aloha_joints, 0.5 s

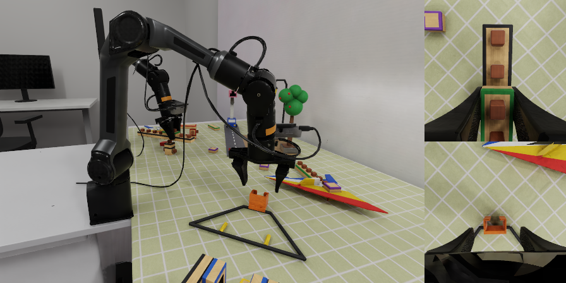R joints -28 100 -68 18 58 -82, 321 -414 71, 17 16 -97, 69 -72 0, 70. L joints -50 91 -58 1 44 -6, 215 30 84, 20 -19 -96, -73 -68 -2, 31. Camera 32 -842 319, 35 89 -28, 93 -36 1
[-0.875, 1.581, -1.012, 0.011, 0.773, -0.110, 0.31, -0.495, 1.747, -1.179, 0.313, 1.007, -1.433, 0.70]

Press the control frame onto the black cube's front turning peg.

[-0.832, 1.590, -0.998, -0.017, 0.758, -0.052, 0.00, -0.495, 1.747, -1.179, 0.313, 1.007, -1.433, 0.70]
